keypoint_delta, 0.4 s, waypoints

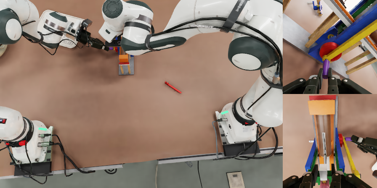R -101 868 627, 0 93 37, -100 0 -2, 30. L -209 1040 648, 88 34 -32, 2 -71 -71, 14. Camera 1088, -1 94 33, 100 1 0

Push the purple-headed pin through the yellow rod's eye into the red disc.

R501500499468500502528500502 L506500500500511510501491490
